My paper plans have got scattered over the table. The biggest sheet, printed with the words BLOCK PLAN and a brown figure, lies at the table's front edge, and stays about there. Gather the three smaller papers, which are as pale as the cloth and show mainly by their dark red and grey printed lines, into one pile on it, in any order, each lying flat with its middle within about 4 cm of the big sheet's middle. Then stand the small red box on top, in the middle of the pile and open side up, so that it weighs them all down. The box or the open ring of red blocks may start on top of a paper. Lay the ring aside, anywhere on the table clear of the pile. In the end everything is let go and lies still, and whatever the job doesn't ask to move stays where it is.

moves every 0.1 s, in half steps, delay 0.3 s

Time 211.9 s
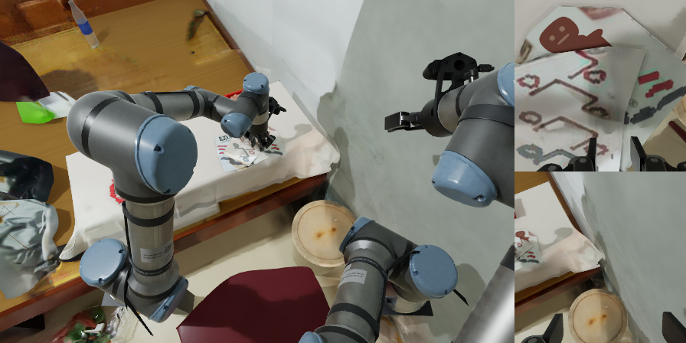C560 R583637355499588548600503498087 L496732409500600500585500447033

L498496499
hold
hold
hold
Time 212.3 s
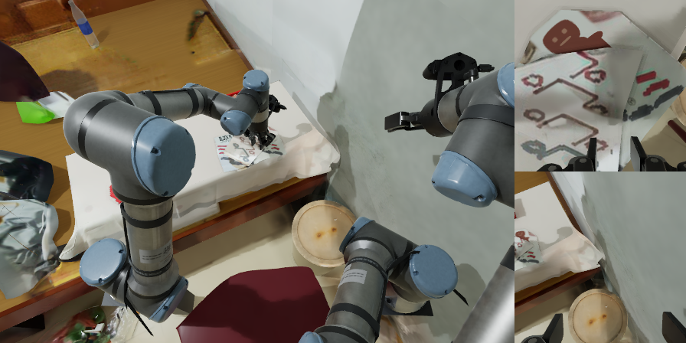C560 R583637355499588548600503498087 L496730409500600500585500447033

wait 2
L496502501
L483500504
L460496510500504500500
L432490515500508500500
L402484520500510500500
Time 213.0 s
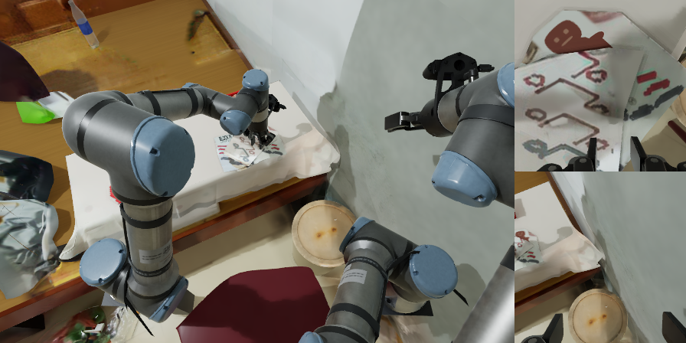C560 R583637355499588548600503498087 L495730409500600500585500448033

L374480523500514500500
L346478522500516500500
L324476516500518500500
L303474509500520500500
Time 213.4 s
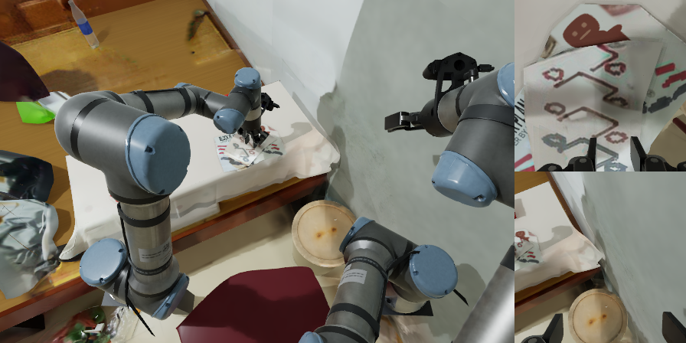C560 R583637355499588548600503498087 L488729411500600500584500445033

L288476499500522500500
L275476485500524500500
L268480469500526500500
L267482452500528500500
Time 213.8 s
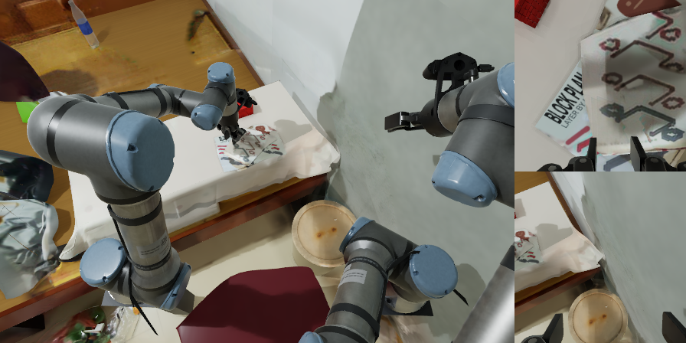C560 R583637355499588548600503498087 L468726413500600500580500440033

L269486436500530500500
L275490421500530500500
L285496405500530500500
L298502394500530500500
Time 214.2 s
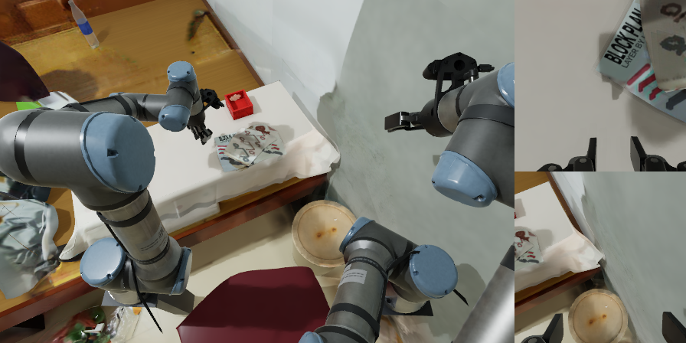C560 R583637355499588548600503498087 L436724410500600500572500430033

L313506383500530500500
L330512375500530500500
L350516370500530500500
L369520369500528500500
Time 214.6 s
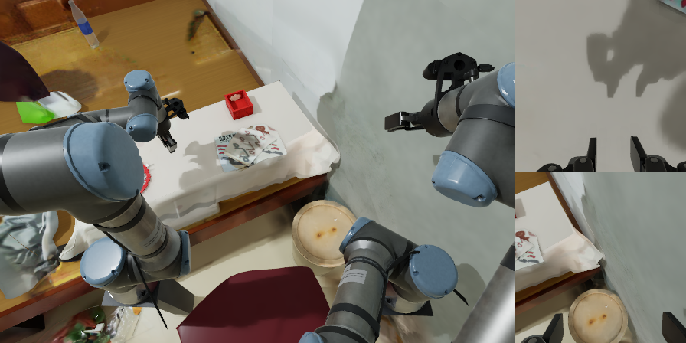C560 R583637355499588548600503498087 L413723400500600500564500423033

L387522371500526500500
L404526376500526500500
L421528384500524500500
L437528393500522500500
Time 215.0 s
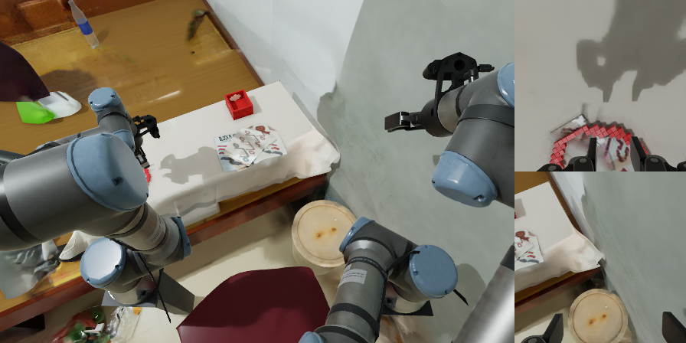C560 R583637355499588548600503498087 L392725383500600500552500415033

L450528404500520500500
L461526418500518500500
L471522430500514500500
L479518445500512500500
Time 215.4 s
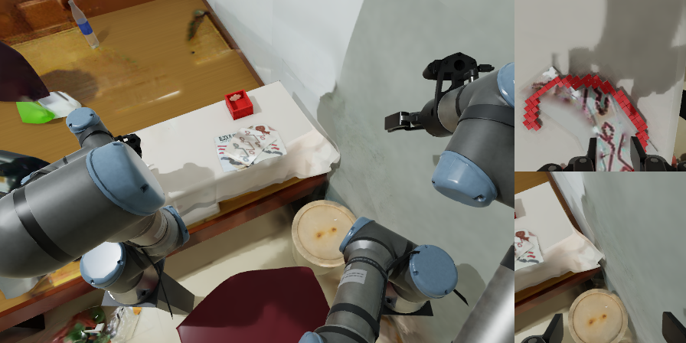C560 R583637355499588548600503498087 L384728371500600500545500411033

L485514461500508500500
L492508475
L495504486
L498502493
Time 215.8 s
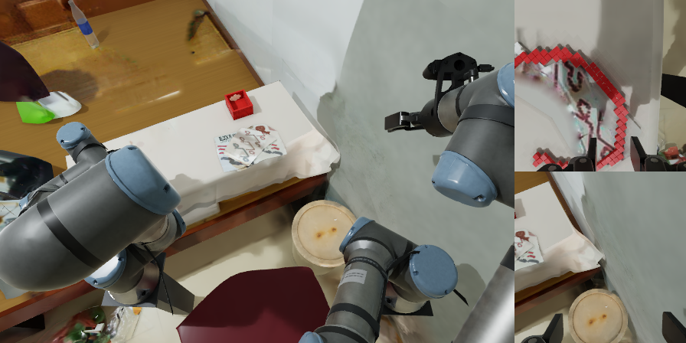C560 R583637355499588548600503498087 L379731361500600500539500408033

hold
hold
hold
hold
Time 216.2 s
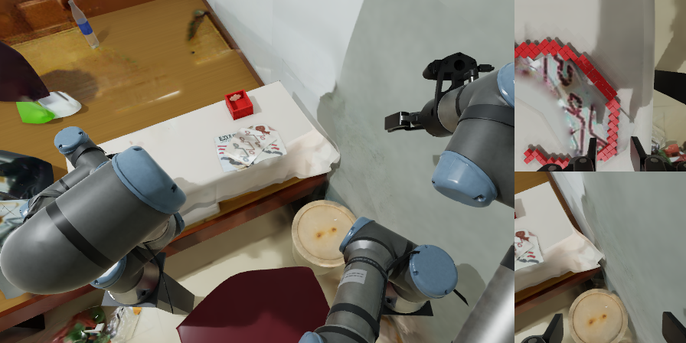C560 R583637355499588548600503498087 L379731360500600500537500407033

L500508500
L500514500
L500518500
L500520500
L500520500
L500520500
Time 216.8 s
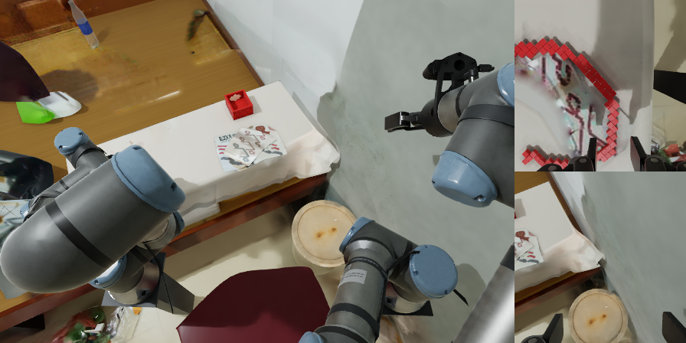C560 R583637355499588548600503498087 L379732359500600500537500407033

L500518500
L500516500500502500500
L500514500
L500512500
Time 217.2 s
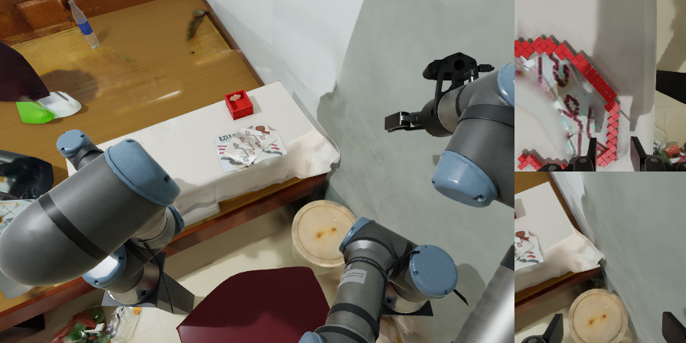C560 R583637355499588548600503498087 L379734359500600500537500407033

L500512500
L500512500
L500510500
L500510500
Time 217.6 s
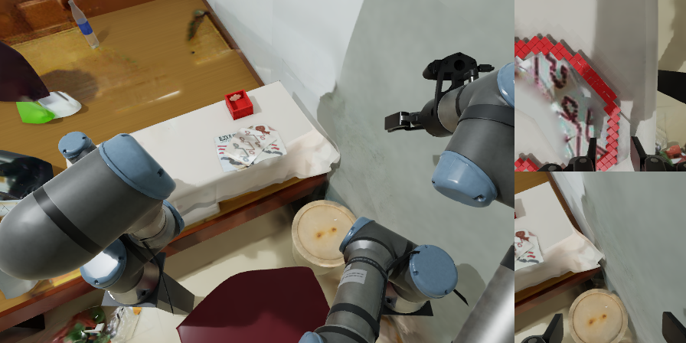C560 R583637355499588548600503498087 L379736359500600500537500407033

L500508500
L500508500
L500508500
L500508500
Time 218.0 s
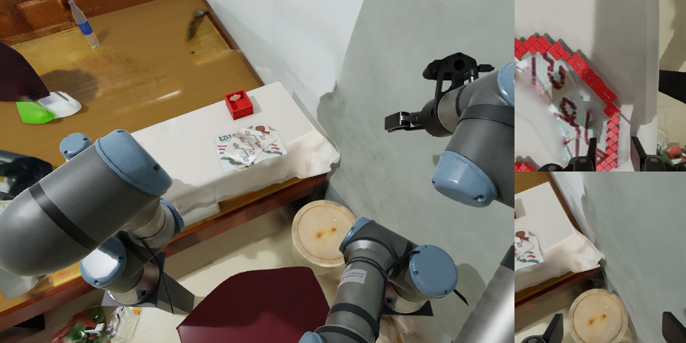C560 R583637355499588548600503498087 L379737359500600500536500407033

L500510500
L499510502
L499510502
L499508502
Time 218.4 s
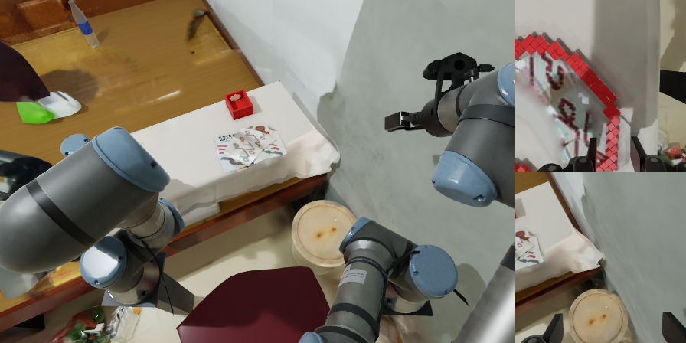C560 R583637355499588548600503498087 L379738359500600500536500407033

L500506500
hold
hold
hold
